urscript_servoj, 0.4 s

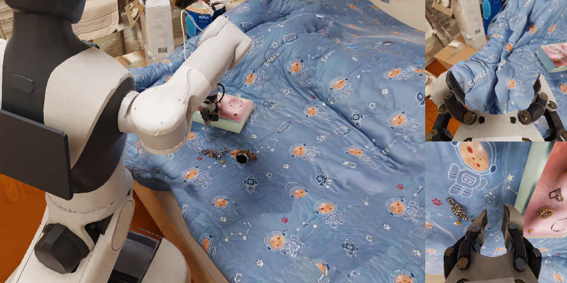R joints 15 -80 -63 -74 -4 -34 31, 478 -155 67, 4 1 -100, 100 5 4, 25. L joints 112 -81 -89 -123 78 -4 -26, 456 230 216, 95 -17 -25, -17 -99 3, 126. Camera -601 -613 1041, 68 28 -67, 38 -93 0
servoj([0.2604, -1.3962, -1.0969, -1.2892, -0.0704, -0.5915, 0.5358]) # right
rq_move(205) # right
servoj([1.9500, -1.4152, -1.5540, -2.1489, 1.3567, -0.0654, -0.4609]) # left
rq_move(0) # left

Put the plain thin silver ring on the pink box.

servoj([0.2164, -1.3842, -1.1106, -1.2971, -0.1049, -0.5530, 0.5064]) # right
rq_move(204) # right
